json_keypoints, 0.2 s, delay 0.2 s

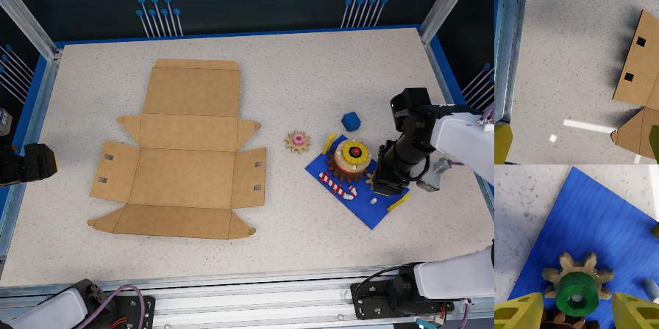R 257 -316 36, 2 0 -100, -94 35 -2, 46. L 246 416 191, 34 7 -94, 18 -98 -1, 93. Camera -1 6 696, 42 -1 -91, -5 -100 -1
{"right": {"points": [255.0, -315.6, 155.5, 288.5, -327.3, 36.2, 226.5, -304.1, 34.9]}, "left": {"points": [205.4, 408.0, 303.7, 255.7, 360.7, 190.5, 235.6, 471.6, 191.3]}}

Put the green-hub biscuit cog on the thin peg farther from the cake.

{"right": {"points": [258.5, -315.8, 145.3, 290.1, -327.3, 25.3, 226.7, -304.3, 25.3]}, "left": {"points": [205.4, 408.1, 303.7, 255.8, 360.4, 190.7, 235.7, 471.6, 191.2]}}
